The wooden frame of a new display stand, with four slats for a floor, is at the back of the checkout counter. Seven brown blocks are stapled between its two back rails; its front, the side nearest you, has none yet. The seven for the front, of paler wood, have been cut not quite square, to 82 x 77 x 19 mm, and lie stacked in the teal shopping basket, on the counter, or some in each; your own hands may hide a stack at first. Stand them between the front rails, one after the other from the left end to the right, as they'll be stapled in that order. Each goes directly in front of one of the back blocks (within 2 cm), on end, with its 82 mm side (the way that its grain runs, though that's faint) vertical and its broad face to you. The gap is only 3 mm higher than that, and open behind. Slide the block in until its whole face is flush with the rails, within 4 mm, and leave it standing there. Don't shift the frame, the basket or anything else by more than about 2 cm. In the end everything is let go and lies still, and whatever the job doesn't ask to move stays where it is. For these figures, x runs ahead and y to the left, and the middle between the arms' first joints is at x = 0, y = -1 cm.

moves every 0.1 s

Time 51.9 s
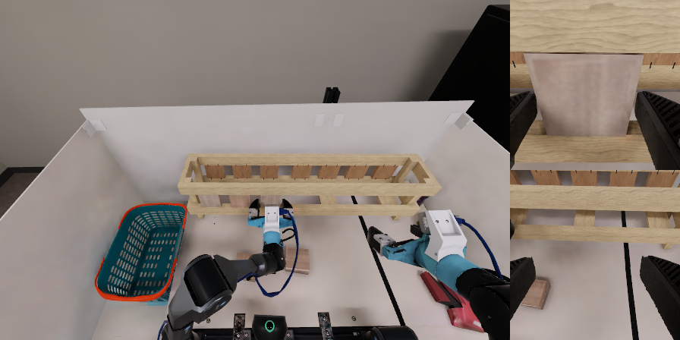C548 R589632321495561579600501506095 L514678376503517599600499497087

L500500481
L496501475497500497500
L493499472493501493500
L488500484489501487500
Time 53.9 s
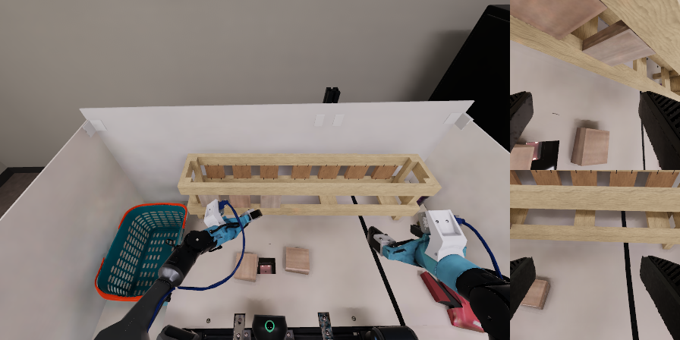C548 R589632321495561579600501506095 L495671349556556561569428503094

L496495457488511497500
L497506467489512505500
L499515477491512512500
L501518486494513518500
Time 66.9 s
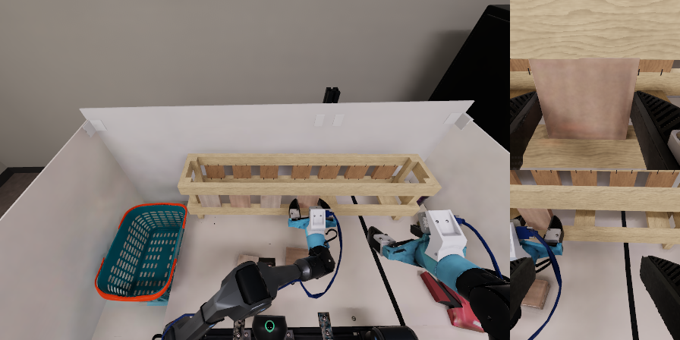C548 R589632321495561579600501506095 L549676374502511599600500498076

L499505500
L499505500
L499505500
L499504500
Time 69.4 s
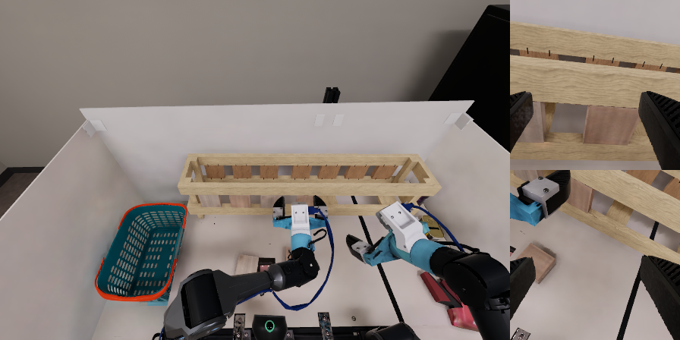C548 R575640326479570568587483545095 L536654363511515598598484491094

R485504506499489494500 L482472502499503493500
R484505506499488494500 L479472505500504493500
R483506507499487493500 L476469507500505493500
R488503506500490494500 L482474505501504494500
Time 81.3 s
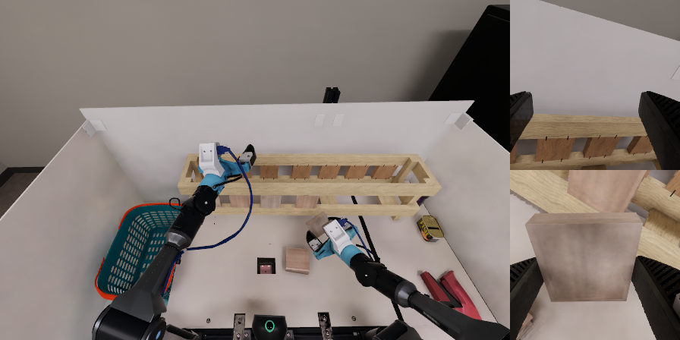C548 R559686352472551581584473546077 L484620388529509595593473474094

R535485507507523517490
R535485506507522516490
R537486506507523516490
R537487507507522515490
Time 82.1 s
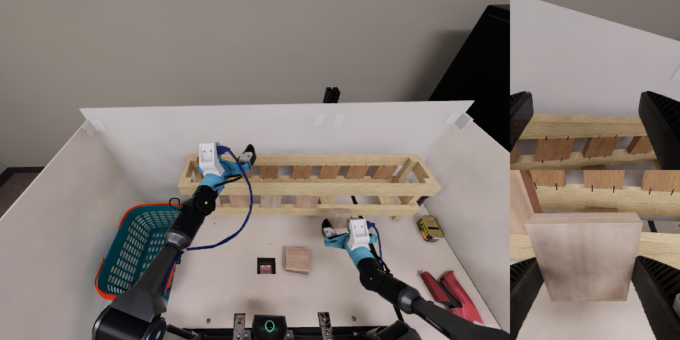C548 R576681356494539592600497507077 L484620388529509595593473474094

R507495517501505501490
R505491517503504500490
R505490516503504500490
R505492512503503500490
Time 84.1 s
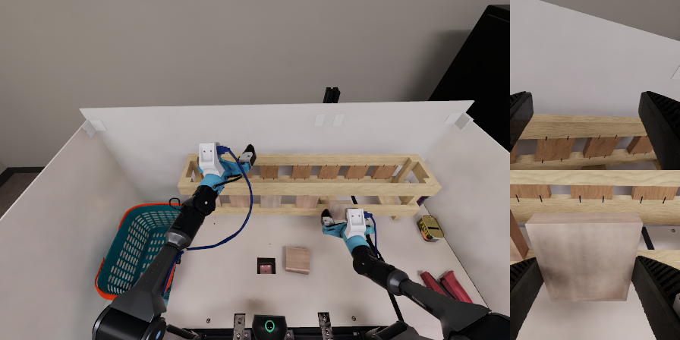C548 R578680364501538592600497500077 L484620388529509595593473474094

hold
R500499502
R500497505500501502490
R500497506
R500499507
R501502507
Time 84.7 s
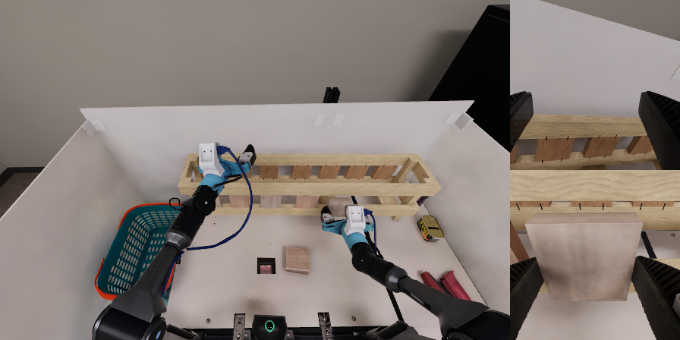C548 R578678367501537593600498499077 L484620388529509595593473474094

R500504504
R500501502499500501490
R498499502500500501490
R498498502
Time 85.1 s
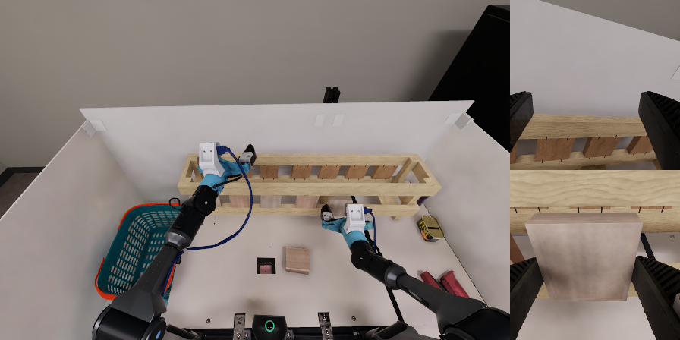C548 R579678368502536593600498499077 L484620388529509595593473474094

R499497502501500501490
R499495502
R499496502501500501490
R499496503
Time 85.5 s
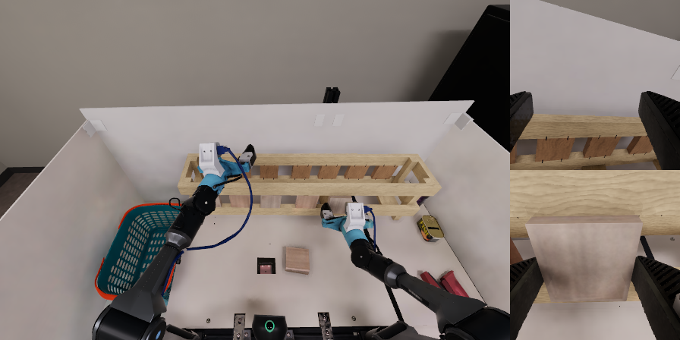C548 R578676369502535594600499498077 L484620388529509595593473474094

R499497503
R499498504
R499499505
R500499506
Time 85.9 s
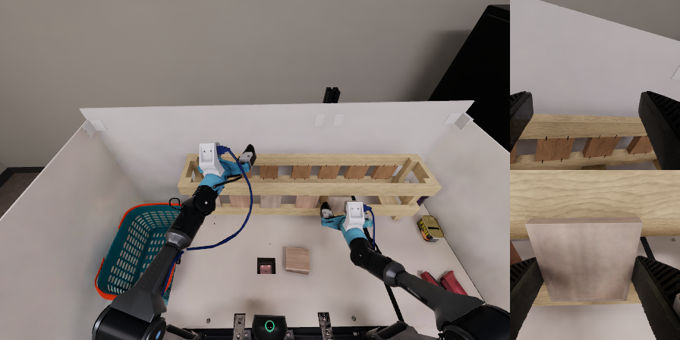C548 R578676370502535594600499498077 L484620388529509595593473474094

R500499506
R500500506503500501490
R500501506506499500490
R500502506510498501490
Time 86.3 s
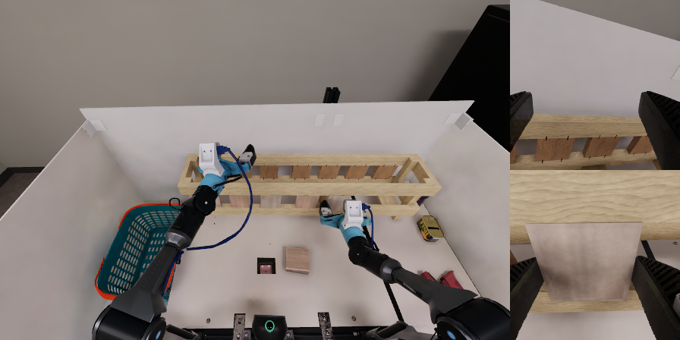C548 R578677372502532595600499498077 L484620388529509595593473474094

R501503505512498500490
R501503503510498500490
R501503501508498500490
R501503499504499500490
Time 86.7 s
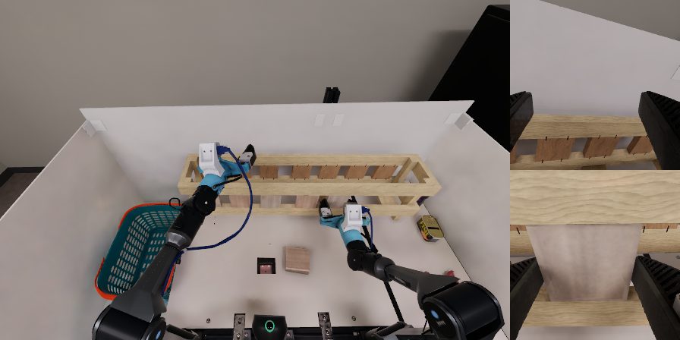C548 R578677374500522598600499500077 L484620388529509595593473474094

R501503498
R501504497
R501504497
R501505497
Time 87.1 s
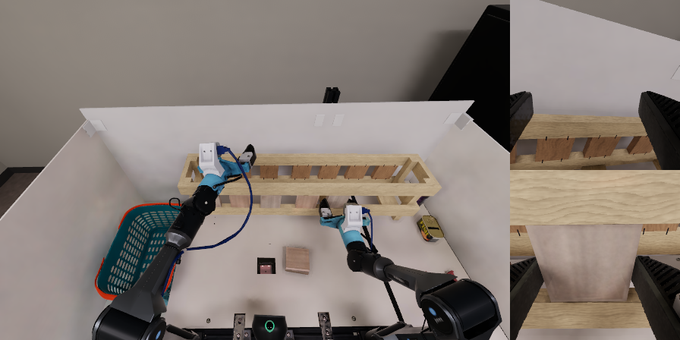C548 R578677374500520598600499500077 L484620388529509595593473474094

R501504497
R501502498
R501502499
R501502499
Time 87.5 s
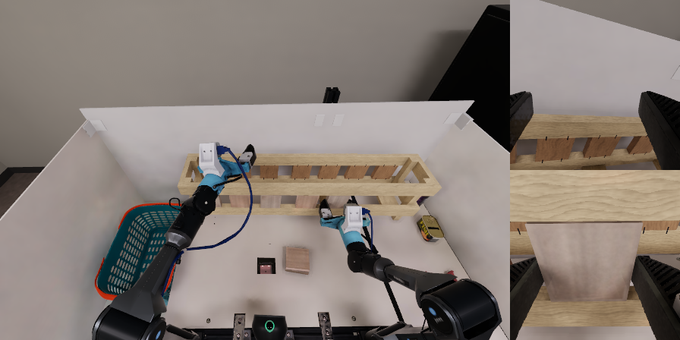C548 R578677374500520598600499500077 L484620388529509595593473474094

R501502499
R501502499
R501502499
R501502499
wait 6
R500501500500500500514
R500501500500500500511
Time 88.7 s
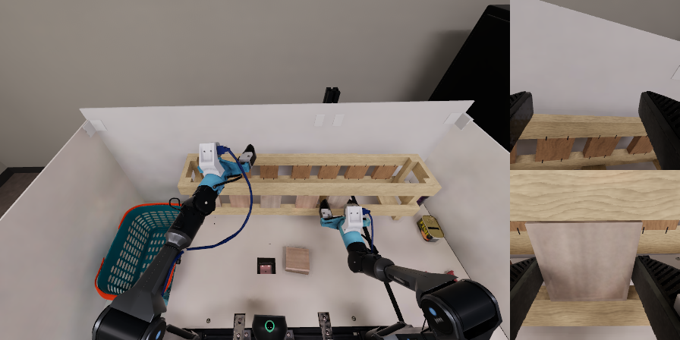C548 R578677373500520598600499500078 L484620388529509595593473474094

R500500500500500500510
R498497501
R497497493
R497496484
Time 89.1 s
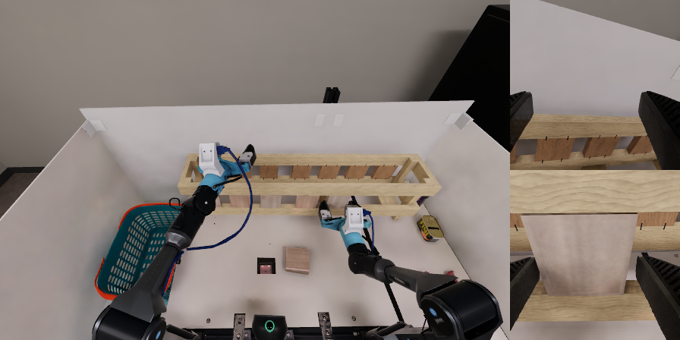C548 R579678372500521598600499500087 L484620388529509595593473474094

R493498471499497500507
R489499463498495498507
R490500472498496498500
R482506481494492496500
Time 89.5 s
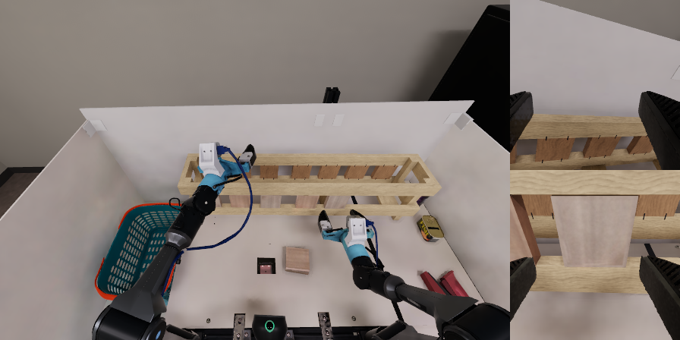C548 R577678362497523597600499503094 L484620388529509595593473474094

R474510488491487494500
R468513489488483491500
R465513490488481490500
R464509492489480489500
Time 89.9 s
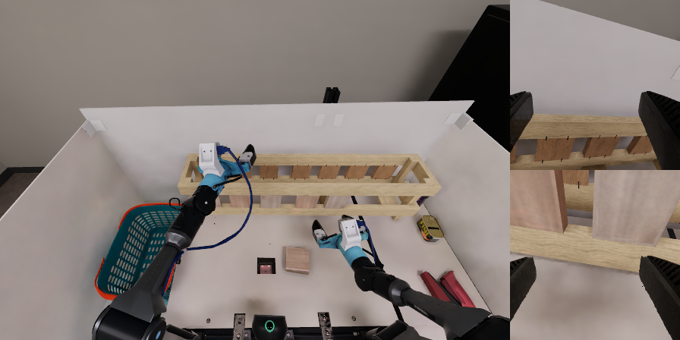C548 R568685357484538591598493520094 L484620388529509595593473474094

R465507493489480489500
R467505493489480488500
R468504493489480488500
R470503493490480487500
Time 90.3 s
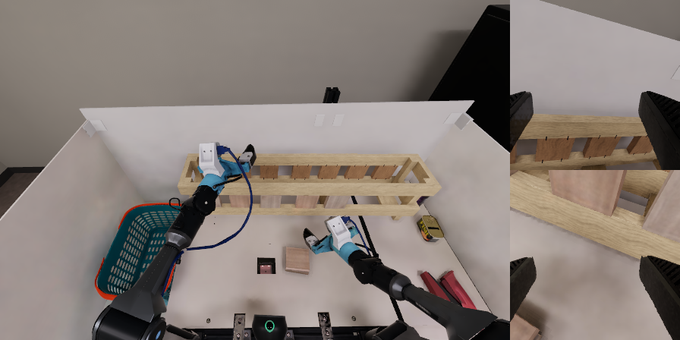C548 R559688354471554579590486542094 L484620388529509595593473474094

R471502493490481487500
R473502493489482487500
R474503492488482487500
R477503490489481486500
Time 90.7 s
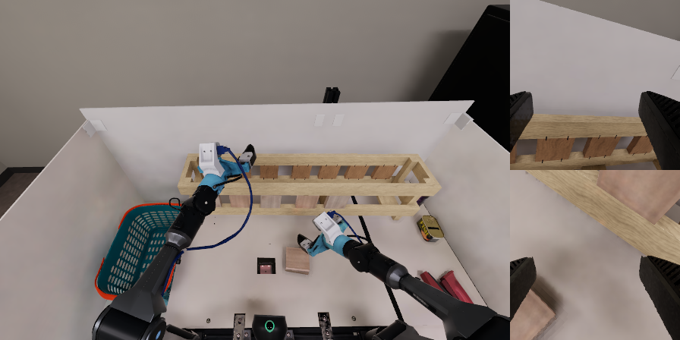C548 R552689352466566567580482558094 L484620388529509595593473474094

R478502488489481486500
R480501486490482486500
R482500484490482486500
R485499484491482484500
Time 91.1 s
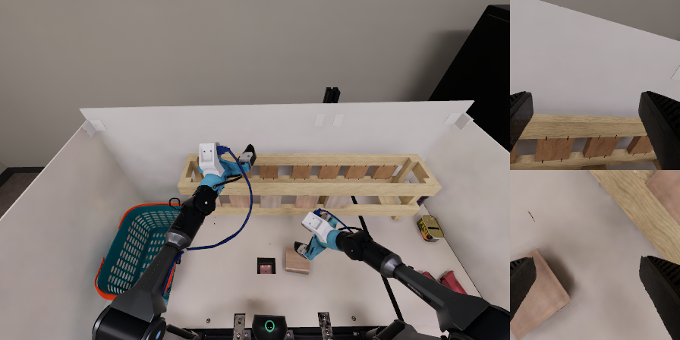C548 R546690348465578552564479574094 L484620388529509595593473474094

R487498483491482484500
R488498483491482483500
R489498482492482483500
R491498482492482483500
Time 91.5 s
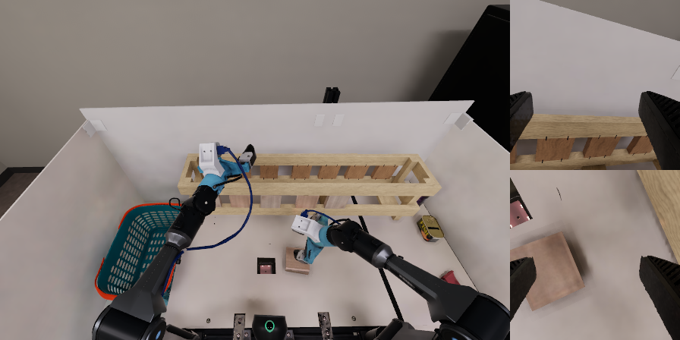C548 R542690342471588537545478587094 L484620388529509595593473474094

R492497482492482483500
R493497482492483483500
R494497482492483483500
R496501484492485484500
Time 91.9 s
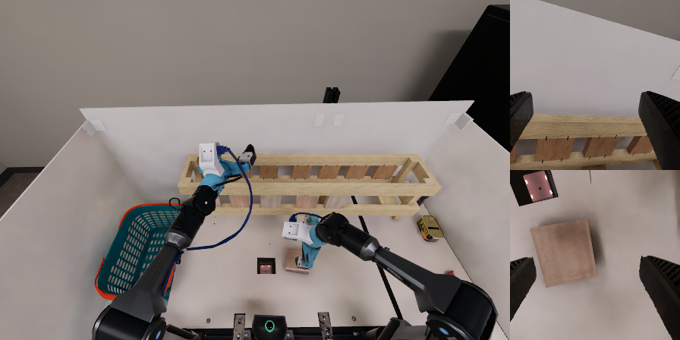C548 R540689336483596524525481595094 L484620388529509595593473474094

R498505487492487485500
R499504492495491489500
R499505496496494493500
R499505498498497496500
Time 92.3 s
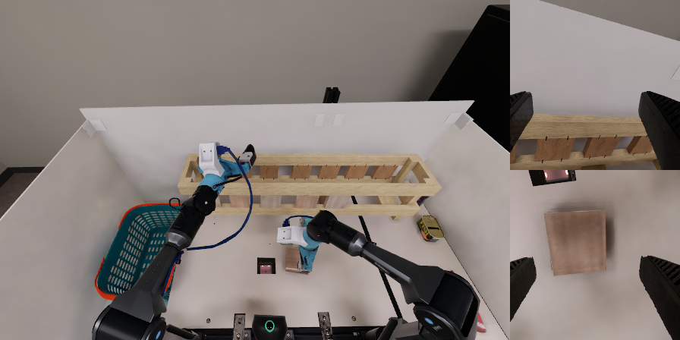C548 R540692333493599515513486598094 L484620388529509595593473474094

R498506499498497497500
R498506499498497497500
R498507499498497496500
R498505500498498497500
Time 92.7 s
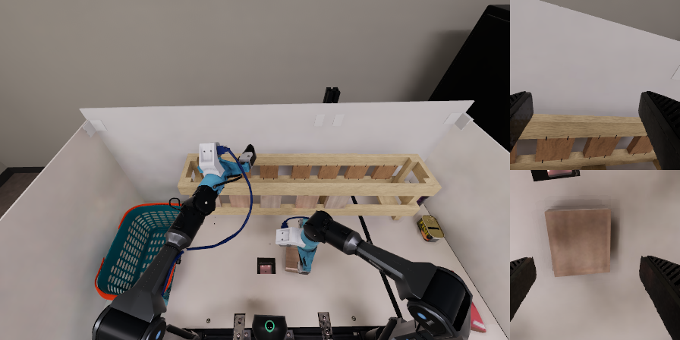C548 R540694332496599513512488599094 L484620388529509595593473474094

R498502500499498498500
R498499501
R498498501
R498498500
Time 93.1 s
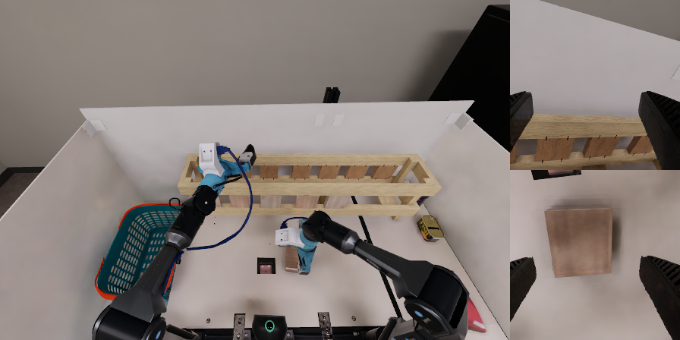C548 R540695332497599512511489599094 L484620388529509595593473474094

R498498500
R499498500
hold
hold
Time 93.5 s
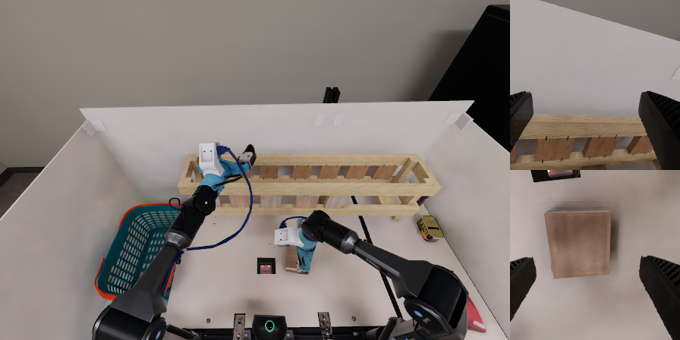C548 R539695333497599512510488599094 L484620388529509595593473474094

hold
hold
hold
hold
R500510499497500497500
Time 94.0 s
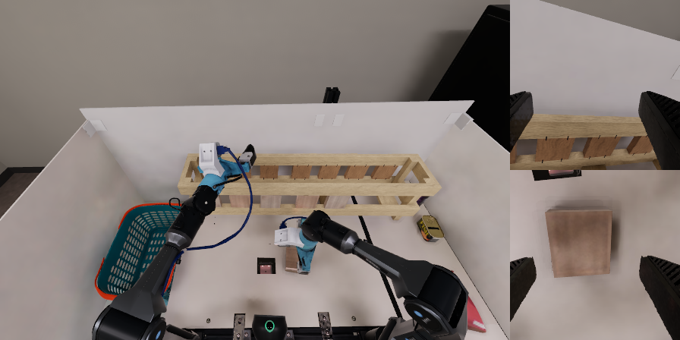C548 R539695332497599512509489599094 L484620388529509595593473474094

R500521498494500495500
R501529497493501493500
R501532497492501493500
R501527498494501494500
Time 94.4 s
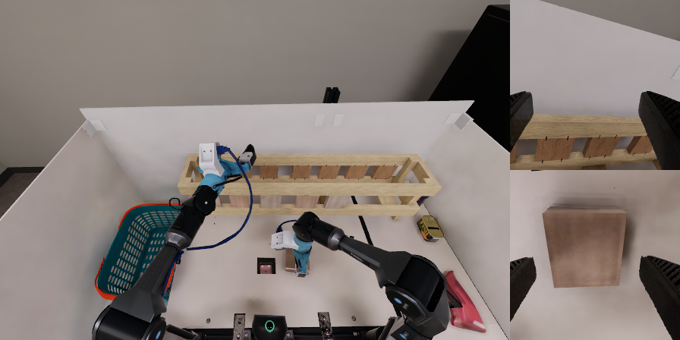C548 R539704332505600504508496600094 L484620388529509595593473474094

R500521499495501496500
R500515500497501497500
R499511501498501498500
R499508501
